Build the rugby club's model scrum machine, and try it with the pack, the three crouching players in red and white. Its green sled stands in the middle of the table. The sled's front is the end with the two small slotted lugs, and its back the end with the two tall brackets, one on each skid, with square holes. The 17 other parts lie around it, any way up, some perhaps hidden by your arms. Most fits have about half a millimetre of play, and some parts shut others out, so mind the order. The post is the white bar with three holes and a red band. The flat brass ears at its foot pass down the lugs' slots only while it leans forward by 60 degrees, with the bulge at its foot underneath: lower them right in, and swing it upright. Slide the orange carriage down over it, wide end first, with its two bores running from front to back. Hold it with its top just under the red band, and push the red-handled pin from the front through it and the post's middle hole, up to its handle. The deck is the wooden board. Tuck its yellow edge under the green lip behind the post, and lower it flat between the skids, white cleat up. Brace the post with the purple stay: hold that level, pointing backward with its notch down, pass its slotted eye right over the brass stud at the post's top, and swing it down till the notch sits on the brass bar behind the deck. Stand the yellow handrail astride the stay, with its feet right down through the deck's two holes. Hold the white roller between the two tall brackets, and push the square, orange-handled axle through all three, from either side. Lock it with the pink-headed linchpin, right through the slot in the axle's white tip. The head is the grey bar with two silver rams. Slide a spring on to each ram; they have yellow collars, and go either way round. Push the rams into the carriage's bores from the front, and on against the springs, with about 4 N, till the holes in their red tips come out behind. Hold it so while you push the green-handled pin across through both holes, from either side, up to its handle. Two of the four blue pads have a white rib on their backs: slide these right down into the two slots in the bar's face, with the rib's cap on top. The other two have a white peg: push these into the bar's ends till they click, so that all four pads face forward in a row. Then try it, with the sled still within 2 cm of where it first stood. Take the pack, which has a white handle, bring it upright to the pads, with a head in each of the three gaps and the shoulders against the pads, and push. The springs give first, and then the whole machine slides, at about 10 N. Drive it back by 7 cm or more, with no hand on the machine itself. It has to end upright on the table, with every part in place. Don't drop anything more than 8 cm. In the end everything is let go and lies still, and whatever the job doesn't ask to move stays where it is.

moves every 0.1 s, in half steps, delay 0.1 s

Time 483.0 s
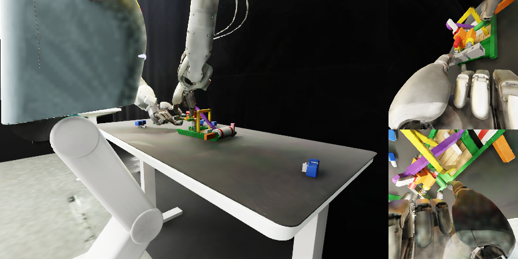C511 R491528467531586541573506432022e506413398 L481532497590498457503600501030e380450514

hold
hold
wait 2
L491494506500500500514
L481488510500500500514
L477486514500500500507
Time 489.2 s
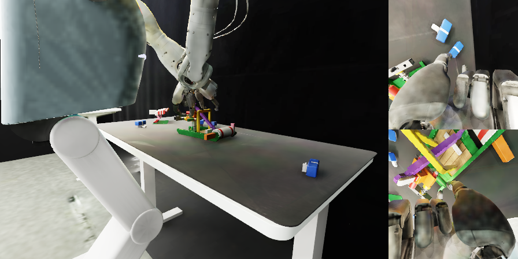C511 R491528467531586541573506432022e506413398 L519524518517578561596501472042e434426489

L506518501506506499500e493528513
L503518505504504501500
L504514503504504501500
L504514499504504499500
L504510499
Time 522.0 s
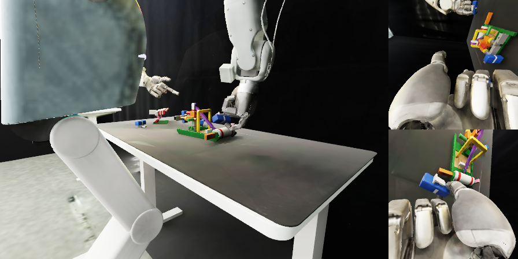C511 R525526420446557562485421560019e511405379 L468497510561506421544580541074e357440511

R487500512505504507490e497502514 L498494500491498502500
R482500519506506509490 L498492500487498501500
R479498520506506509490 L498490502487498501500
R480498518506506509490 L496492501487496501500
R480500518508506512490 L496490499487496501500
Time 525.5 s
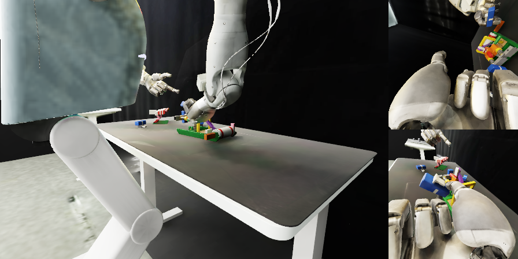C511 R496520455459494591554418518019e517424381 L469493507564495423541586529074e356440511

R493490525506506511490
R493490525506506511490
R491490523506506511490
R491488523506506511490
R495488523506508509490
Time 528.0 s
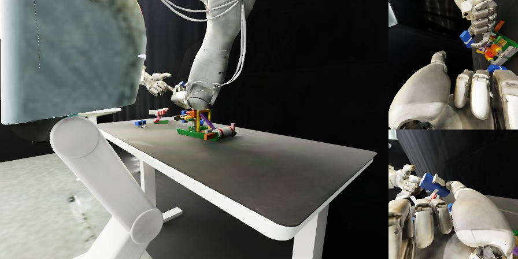C511 R491503487505458591586456475019e517445382 L469493507564495423541586529074e356440511

R491490523504508509490
R489490522506508511490
R491490523506508511490
R491490523504506509490
R495494513503504507490e496520497
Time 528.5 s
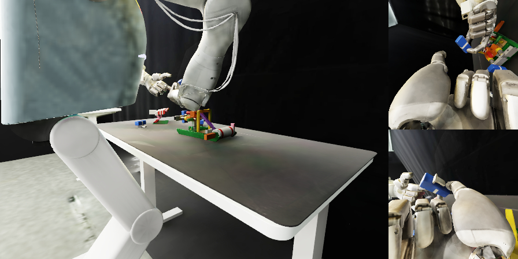C511 R488500493515455588588465467019e515450384 L469493507564495423541586529074e356440511

R494496511503504507490e497522495
R493498513503506507490
R489494514503506507490
R491496512503506507490
R491496512503504505490
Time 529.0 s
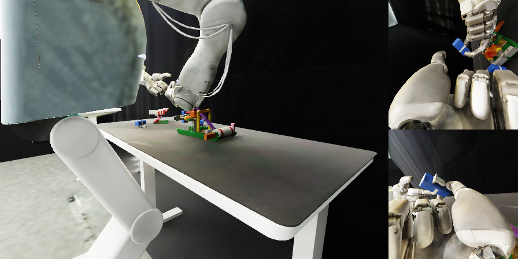C511 R486499497522454586588472462019e514454385 L469493507564495423541586529074e356440511

R494496511501504504490
R494496509501504504490
R494496509501504504490
R496498509e496516499
R496498507502502502490e496516497
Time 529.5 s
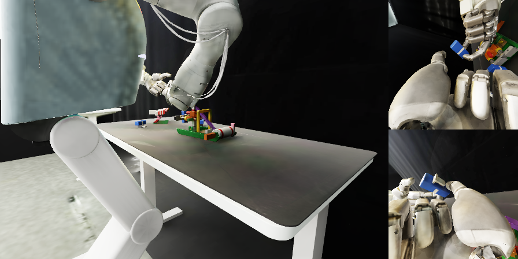C511 R484498499526454585588475459019e513456387 L469493507564495423541586529074e356440511

hold
R497498504502502502490
R497498505501504504490
R496498507
R496496507502502502490
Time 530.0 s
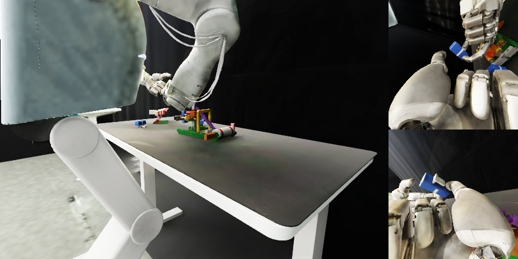C511 R483497501529454584588478457019e512458387 L469493507564495423541586529074e356440511

R496496507
R497498505502502502490
R497498505501504504490
R496498507
R494498507502502502490
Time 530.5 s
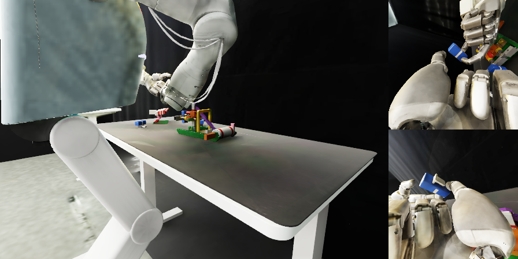C511 R482497502532454583587481455019e511460389 L469493507564495423541586529074e356440511

R497500504
hold
hold
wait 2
L506500493
L509500488
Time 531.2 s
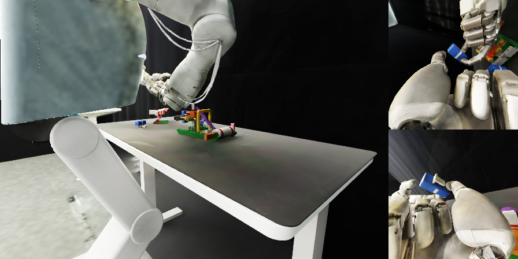C511 R482497503533454582587482455019e510460389 L470493507564495423541586529074e356440511

L509498486
L509498488
L509498488
L508500489
L506500491
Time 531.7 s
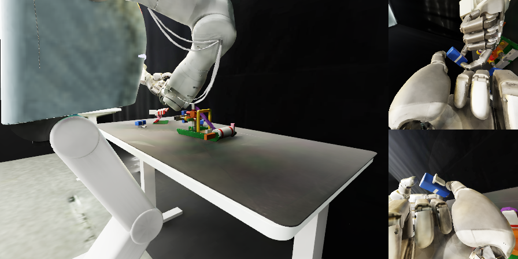C511 R482497503533454582587482455019e510460389 L472493503564495423541586529074e357440512

L506498493
L506500493
L506500493
L506500493
L506500493
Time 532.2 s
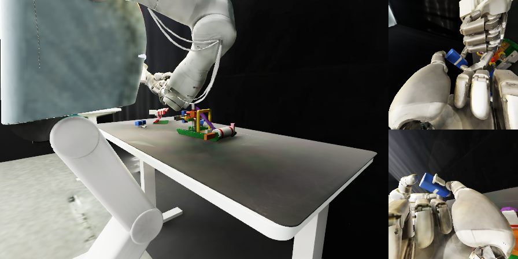C511 R482497503533454582587482455019e510460389 L474493502564495423541586529074e358440512

L506498493
L506498493
L506500493
L506500493
L506500493
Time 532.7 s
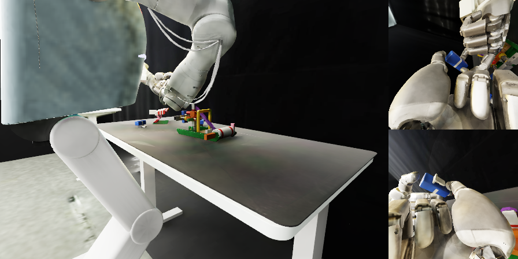C511 R482497503533454582587482455019e510460389 L475492500564495423541586529075e359440512

L503500495
L503500495
L503500496
hold
hold
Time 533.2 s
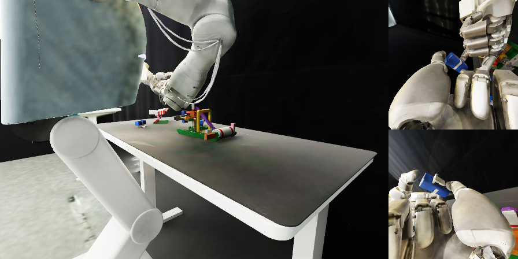C511 R482497503533454582587482455019e510460389 L476493499564495423541586529075e360440512

hold
L500500498498500500460
L500500500500500500460
L500500500500500500460
L500500500500500500460
L500500500500500500460
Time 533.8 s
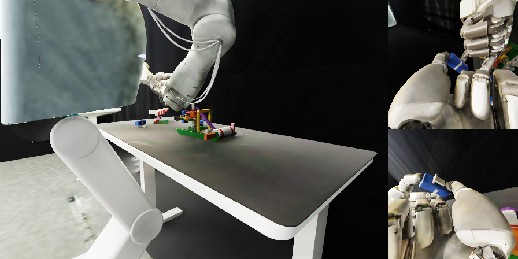C511 R482497503533454582587481454019e510460389 L476492499564495423542586528058e360440512

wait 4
R500498500500500500516
R500498500500500500516
R500500500500500500514
hold
hold
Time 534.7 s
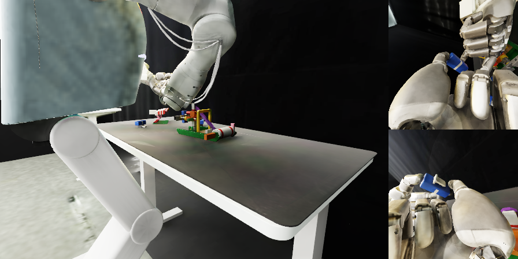C511 R482497503533454582587482454031e510460389 L476492499564495423542586528058e360440512

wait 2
R498502498
R497504493
R496506489
R496506489
R496506491
R496506491
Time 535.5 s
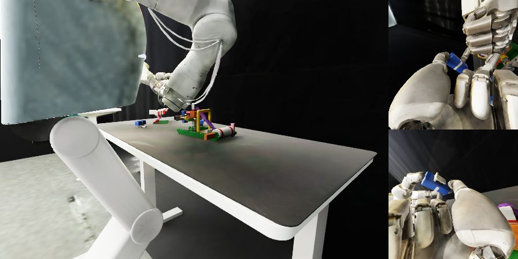C511 R481497501533454582587482455031e510460388 L476492499564495423542586528058e360440512

R498506491
R498506491
R497504493
R497504493
R499504494
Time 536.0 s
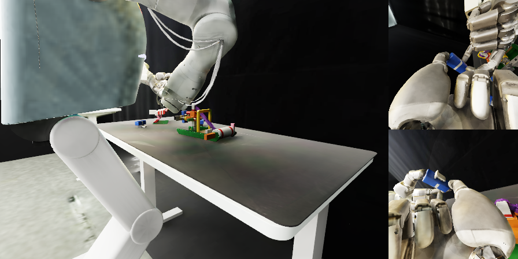C511 R480499499533454582587482455031e511461388 L476492499564495423542586528058e360440512

R499504494
R497504493
R497506493
R497506493
R497504493
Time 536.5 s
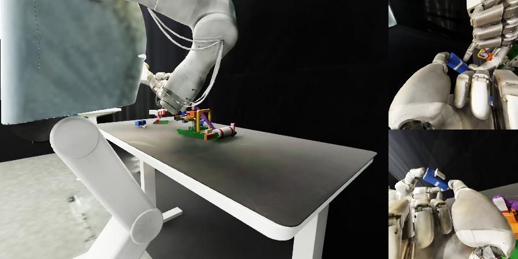C511 R480500497533454582587482455031e511461387 L476492499564495423542586528058e360440512

R497504493
R497504493
R499502496
hold
hold
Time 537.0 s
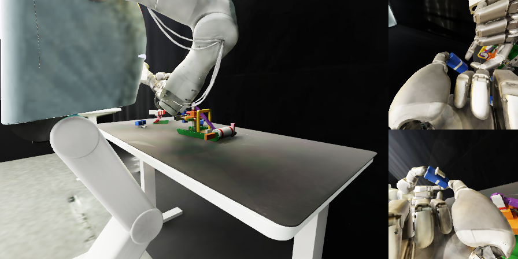C511 R479500496533454582587482455031e511462386 L476492499564495423542586528058e360440512

hold
R496506489 L498506498497502504490
R492512480 L498514498496504507490
R493514476 L498516498496504507490
R495510483 L499512496497502505490
R497510487495494495500 L499518496494504507490
R499512485492490490500 L499524496492506511490
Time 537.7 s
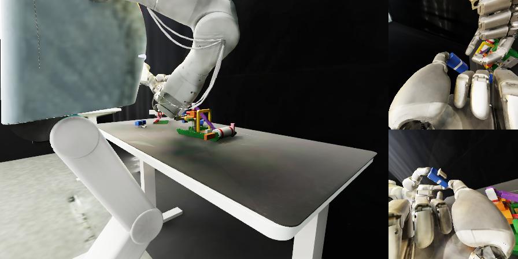C511 R477503491531455584588480456031e512461384 L476496498562496422537590524058e362441513

R501512486490490490500 L497526493492506511490
R499512485490488490500 L497526493492506511490
R500506492495494493500 L499516496494504507490
R497506493495494493500 L499516496496504507490
R493512492492492490500 L497524495494506511490
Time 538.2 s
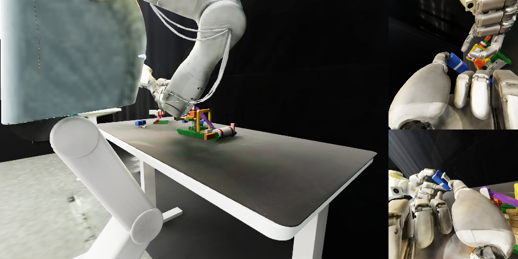C511 R477506488520459589589469465031e514457383 L475502497559496419529594517058e366442514

R494514491490490488500 L497528493491506512490
R494514491490490488500 L497528493491506512490
R497508493493494492500 L499516496494504507490
R495508495496494491500 L499514494495504505490
R493512494492492488500 L499524494494506509490
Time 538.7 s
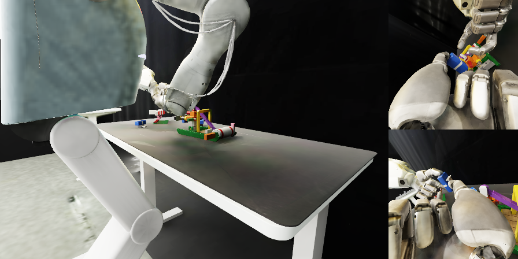C511 R476509486511463592588460474031e515453383 L475507496556496417522597511058e370443514

R491512492491492486500 L497528493491506512490
R491512492493492486500 L497526493491506512490
R495508497495496493500 L499516496496504507490
R495508497495496493500 L501516494495504505490
R491512494494494489500 L499524496492506509490e532496503
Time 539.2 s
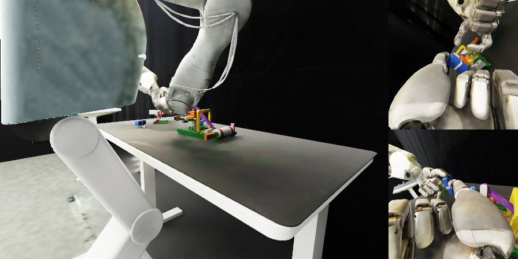C511 R474512484502468595584449482031e516449384 L474513496552496415514599504058e375445515

R491512492493492486500 L499528494494506511490e538494502
R491512492493492486500 L503524495494506511490
R493508496494494491500 L499518494494504509490
R491510494495494487500 L502518492
R489514492493492482500 L503524495498502502490
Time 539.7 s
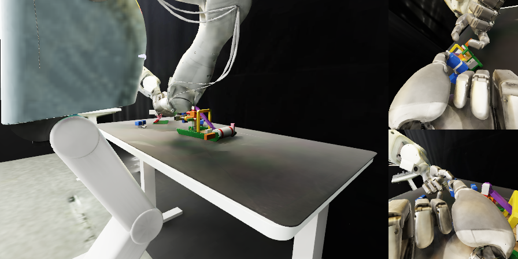C511 R472515483492474596579439490031e516446386 L474519494549496413505600498058e383445515

R488516491492492480500 L504528493497502504490e535502497
R493512494495494487500 L503518495e529494498
R493514492493494484500 L504502499
R491518486490492478500
R490514488494492480500
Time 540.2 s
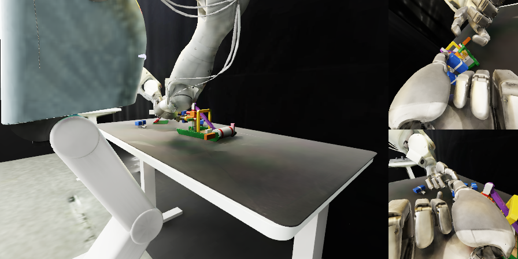C511 R469520480481485597566425501031e515441389 L475524493548496413503600497058e387446514

R495516487494492478500
R499520484493492474500 Le514488501
R500514488494494478500 Le516488499
R505512485494494478500
R510514480496494473500e500482502
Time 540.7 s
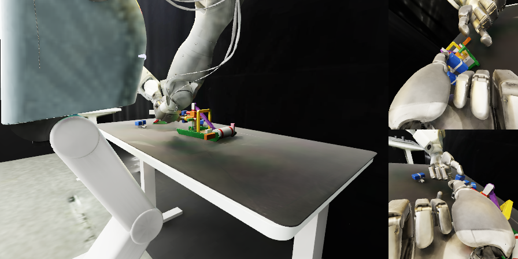C511 R469523476474493596550414508031e514436392 L475524493548495413503600497058e389444514

R509510486496496479500e500488500
R513506488496496479500
R519504486496494473500
R515504487496494479500 Le515490499
R517502489499494477500 Le515488499
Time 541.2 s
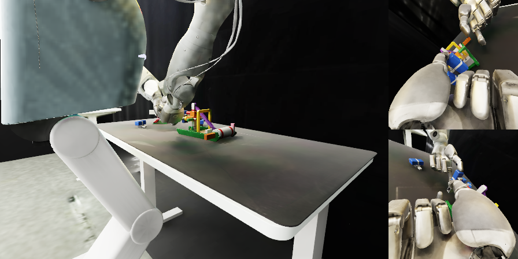C511 R473526472469504595529405513031e513431393 L475524494548496413503600497058e389444514

R521502488497496473500
R517502489498496479500
R515502489500496480500
R515502489501498478500
R514502491498498479500
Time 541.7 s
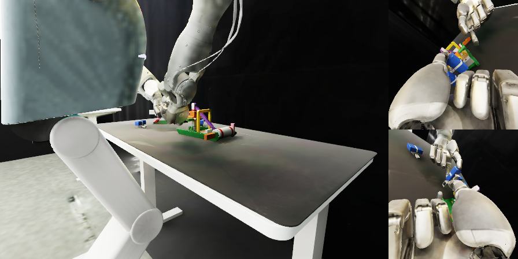C511 R478526469467511594508401515031e512426394 L475524493548496413503600497058e390443514

R509502494499498485500
R508502493501498486500
R510504492501498484500 Le511492498
R510504492501498486500e506504491 Le513492499
R508502491499498485500e509504488
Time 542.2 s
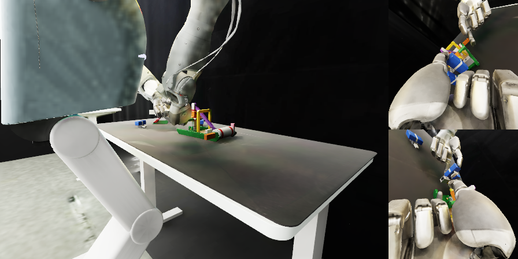C511 R481527467467516593493401515031e510424396 L475524494548496413503600497058e391442514

R510502492499498487500
R505500497501498494500
R503502496501500494500
R503504495500500490500
R503506495500498490500e508510489
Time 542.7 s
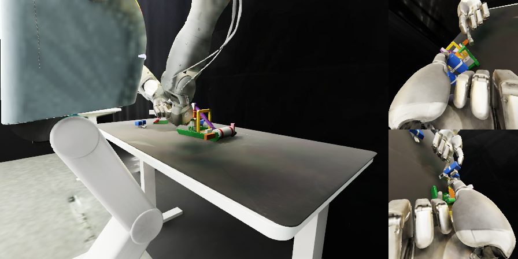C511 R482528465468519593482403514031e511425394 L475524494548496413503600497058e392442514

R503504495500498492500e512514484
R506504493502500492500
R503504495502500490500
R503504495500500490500
R503504495500498492500e510512484
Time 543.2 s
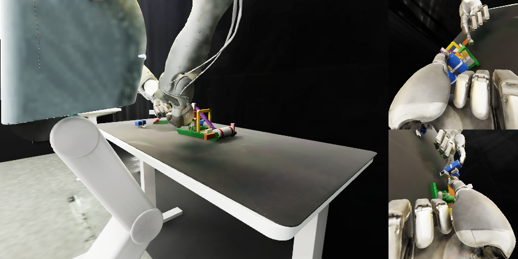C511 R483528464469521593475404513031e512427393 L475524493548496413503600497058e392441514

R503504495500498492500e513518478 Le511494498
R501506494502500492500 Le511494498
R501504494502500492500
R501506494500500492500
R500504498e514522474
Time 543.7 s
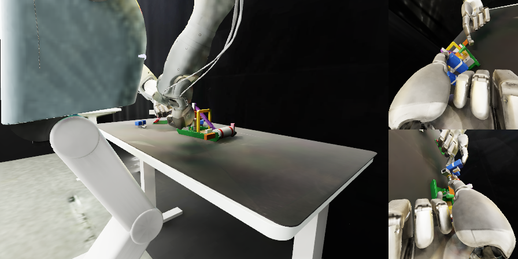C511 R484530463470523593467406512031e514430391 L475524493548495413503600497058e393441514

Re514520472
hold
hold
hold
hold
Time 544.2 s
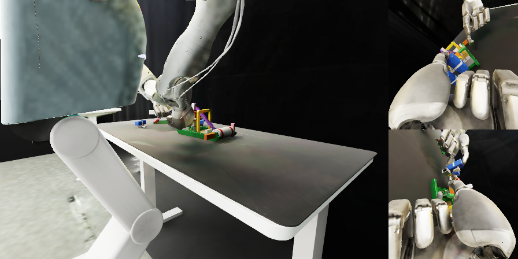C511 R484530462470523593466407512031e515433388 L475524494548496413503600497058e393441514

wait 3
L500502498
L500506498500502500490
L500510500
L500510500500504500490
L500506498
L500504498
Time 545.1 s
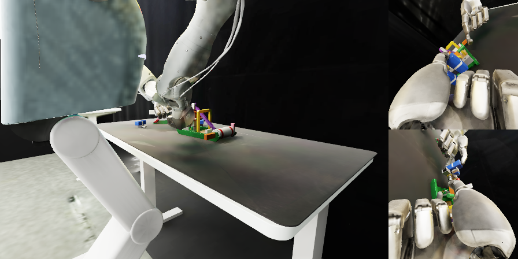C511 R484530462470523593466407512031e515433388 L475525494547495412503600497058e395442514

hold
hold
hold
L498504498
L498508498
L500508500
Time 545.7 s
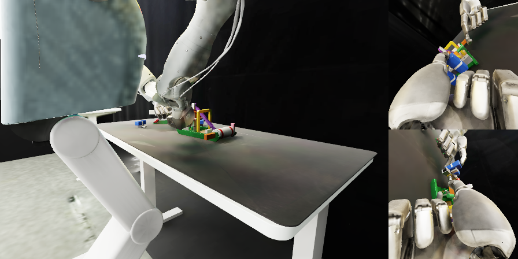C511 R484530462470523593466407512031e515433388 L475526493547496412503600497058e395443513

L500506500
L500508500
L500508500
L500508500
L500508500
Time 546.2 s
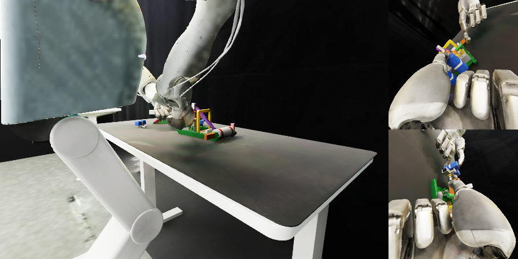C511 R484530462470523593466407512031e515433388 L475528493547495412503600497058e396444513

L500508500
L500508500
L500508500
L500506500
L500506498
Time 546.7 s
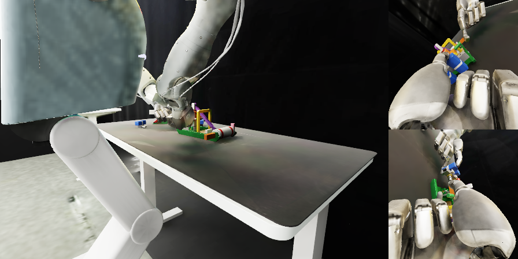C511 R484530462470523593466407512031e515433388 L475530493547495412503600497058e397445513

L500508498
L500510500
L502508500
hold
hold
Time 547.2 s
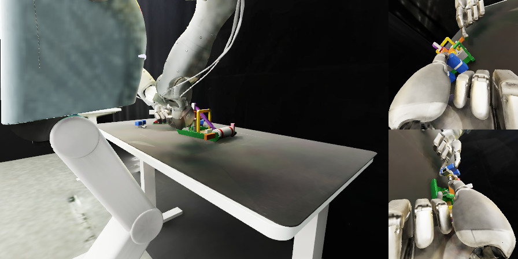C511 R484530462470523593466407512031e515433388 L475532493546495412503600497058e398447512

hold
hold
L498498502
L498498502
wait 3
L500500502500500500516
L500500500500500500516
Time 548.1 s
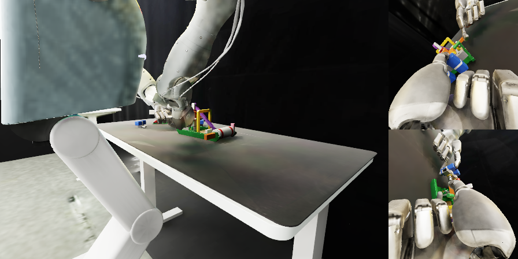C511 R484530462470523593466407512031e515433388 L475532493546495412503600496058e398447512

L500500500500500500513
hold
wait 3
L498500502
L497500505
L496500507
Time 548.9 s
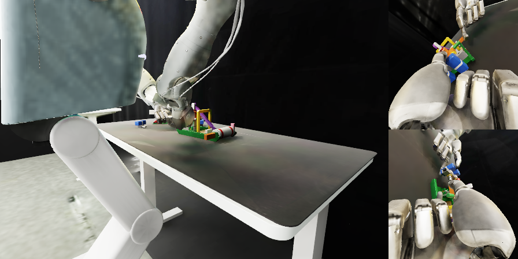C511 R484530462470523593466407512031e515433388 L475532494546495412503600497068e397447512

L496500507
L494502507
L495502505
L497500504
L497500505
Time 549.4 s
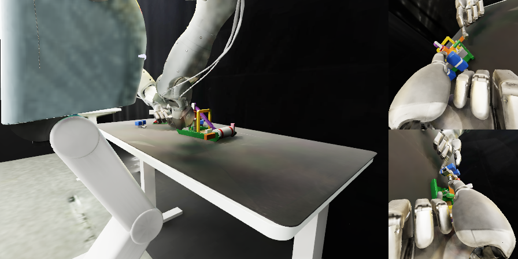C511 R484530462470523593466407512031e515433388 L474532496546495412504600497068e397447512

L496500507
L494500507
L495500505
L497502505
L496502507
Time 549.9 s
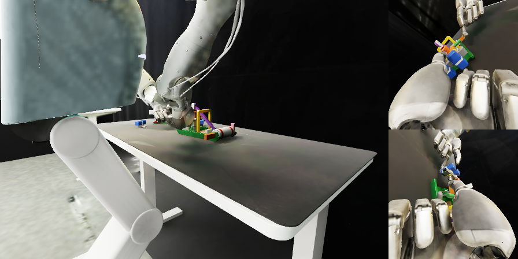C511 R484530462470523593466407512031e515433388 L473532498547495412504600497068e397447512

L494500507
L495500505
L496500507
L497500504
hold
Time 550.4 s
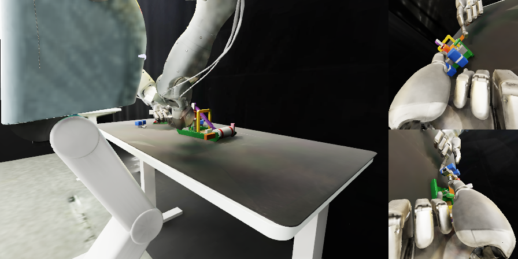C511 R484530462470523593466407512031e515433388 L472532499546495412504600497068e396447512

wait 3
L498496512500500500508
L496492522500500500508
L493490525
L494492521
L504494521512500500500
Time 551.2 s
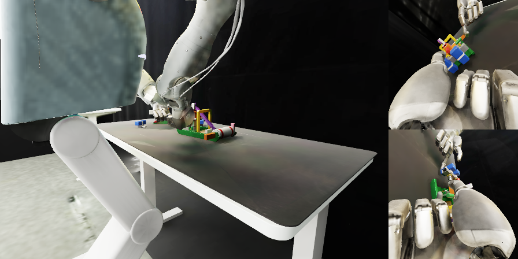C511 R484530462470523593466407512031e515433388 L471530504546495411503600497074e396446513

L514496521524502501500
L514494519520502500500
L515496517520502500500
L517498518528502502500
L516496513522502501500
